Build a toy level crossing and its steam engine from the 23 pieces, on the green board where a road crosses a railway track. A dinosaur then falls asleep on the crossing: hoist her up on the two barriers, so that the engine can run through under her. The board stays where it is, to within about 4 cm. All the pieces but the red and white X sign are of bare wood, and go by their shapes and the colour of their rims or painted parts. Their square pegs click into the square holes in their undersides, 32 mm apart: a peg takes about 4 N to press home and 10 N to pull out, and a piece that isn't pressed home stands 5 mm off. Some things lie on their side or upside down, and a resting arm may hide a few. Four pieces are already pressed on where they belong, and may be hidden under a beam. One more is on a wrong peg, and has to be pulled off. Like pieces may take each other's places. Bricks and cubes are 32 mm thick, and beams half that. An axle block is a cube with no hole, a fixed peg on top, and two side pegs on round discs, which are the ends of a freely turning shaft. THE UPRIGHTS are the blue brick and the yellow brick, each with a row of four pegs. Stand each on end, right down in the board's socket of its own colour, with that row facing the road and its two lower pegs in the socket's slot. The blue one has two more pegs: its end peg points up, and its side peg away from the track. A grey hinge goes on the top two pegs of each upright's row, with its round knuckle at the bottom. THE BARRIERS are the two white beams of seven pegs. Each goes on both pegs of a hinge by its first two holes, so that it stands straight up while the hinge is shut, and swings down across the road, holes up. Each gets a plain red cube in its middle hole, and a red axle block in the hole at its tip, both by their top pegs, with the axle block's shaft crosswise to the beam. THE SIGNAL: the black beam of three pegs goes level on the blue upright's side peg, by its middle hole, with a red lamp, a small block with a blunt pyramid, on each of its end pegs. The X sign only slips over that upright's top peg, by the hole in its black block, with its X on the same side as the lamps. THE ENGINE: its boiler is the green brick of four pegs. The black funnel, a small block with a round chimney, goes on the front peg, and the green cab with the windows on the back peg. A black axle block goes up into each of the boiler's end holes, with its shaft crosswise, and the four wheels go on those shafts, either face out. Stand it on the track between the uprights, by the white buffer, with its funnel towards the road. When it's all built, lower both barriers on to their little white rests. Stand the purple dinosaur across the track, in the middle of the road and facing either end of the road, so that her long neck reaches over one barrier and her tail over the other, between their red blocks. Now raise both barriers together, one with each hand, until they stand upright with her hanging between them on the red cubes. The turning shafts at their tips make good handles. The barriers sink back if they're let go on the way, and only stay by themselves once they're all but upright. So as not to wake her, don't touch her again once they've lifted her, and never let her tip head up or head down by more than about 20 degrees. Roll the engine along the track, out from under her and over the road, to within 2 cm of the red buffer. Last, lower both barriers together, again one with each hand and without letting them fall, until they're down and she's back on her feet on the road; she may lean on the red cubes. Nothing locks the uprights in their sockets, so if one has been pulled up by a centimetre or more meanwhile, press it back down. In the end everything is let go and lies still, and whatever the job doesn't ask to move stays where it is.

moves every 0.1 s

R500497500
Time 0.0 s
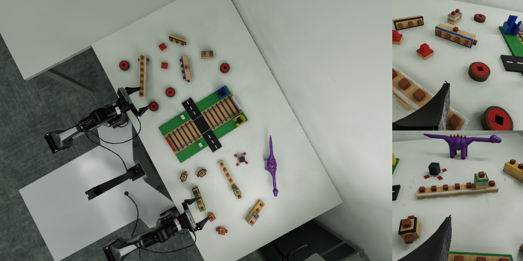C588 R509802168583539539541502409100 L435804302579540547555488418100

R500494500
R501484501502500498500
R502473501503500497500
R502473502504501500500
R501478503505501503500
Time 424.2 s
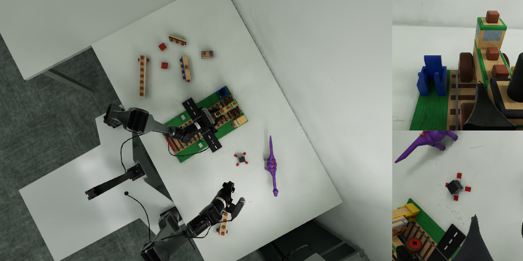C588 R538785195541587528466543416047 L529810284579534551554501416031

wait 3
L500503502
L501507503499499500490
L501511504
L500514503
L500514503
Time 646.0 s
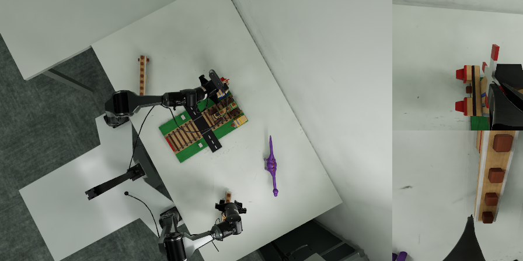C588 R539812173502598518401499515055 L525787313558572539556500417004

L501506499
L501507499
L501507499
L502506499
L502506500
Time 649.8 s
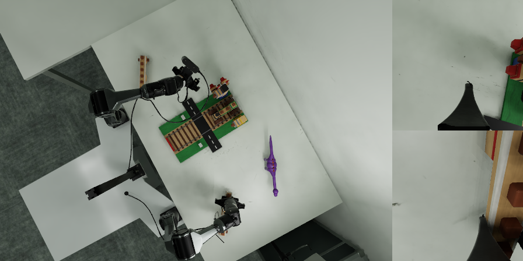C588 R540825174502599513401500517031 L493785325539583541576496435055

R500500500500500500470 L453509511491489506500
R500500500500500500470 L453510509491488505500
R500500500500500500470 L453510507491488505500
L453510504490488505500
L453511502490488505500
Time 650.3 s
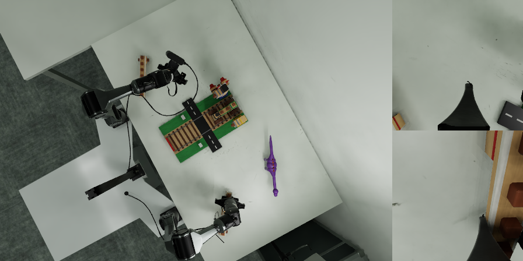C588 R540825174502599513401500517031 L475789329527589537586495450055

L453511500490488505500
L454513496489488504500
L453513494489488504500
L456513492489488504500
R500492500 L457514489489488504500
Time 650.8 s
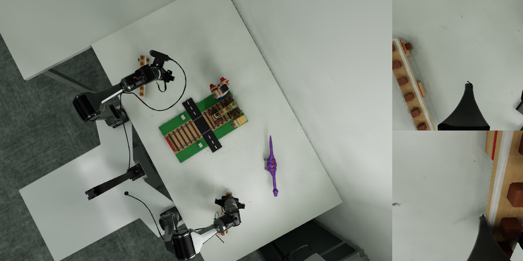C588 R540825174502599513401500517031 L458795329516594529594494467055

R500484499 L457515487489488504500
R500479499 L459514486489489504500
R504475505501498498490 L460515483489488504500
R508474510502496495490 L460516480488488504500
R510475512503495494490 L463516480488489503500
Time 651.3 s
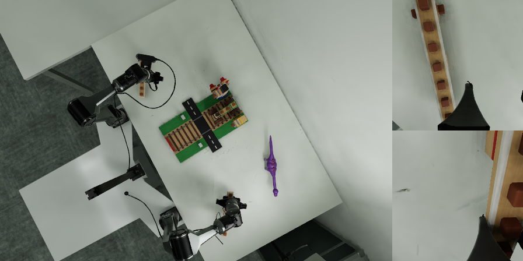C588 R542819176505599514401502515031 L442801325508598519599495484055

R511478518504492493490 L465517477488489503500
R511480523504489492490 L465518474488489503500
R510482525505488491490 L468518474488490504500
R511483530506486489490 L473519476489492504500
R514484535507484487490 L477519477489494504500
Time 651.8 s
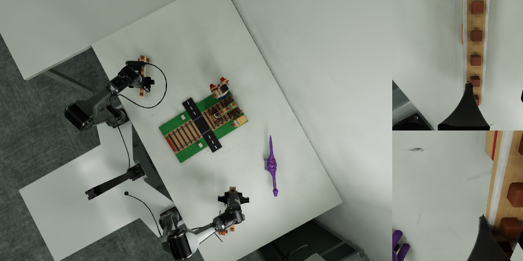C588 R545814184511597520401511499031 L430809318501600506600499498055

R515483540507482485490 L485513483492496502500
R515483542507481484490 L492505489495498501500
R513484543507481483490 L497500493
R512486543507481483490 L498499494
R511487543506481483490 L498499494
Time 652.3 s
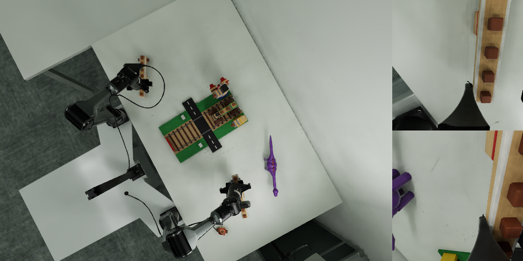C588 R549811200523592532408531475031 L428811315500600502600500501055

R510487543506482483490 L499499494
R508487543505482483490 L498499495
R507486542505483482490 L498500496
R506486542505483481490 L499500498
R506485542505483481490
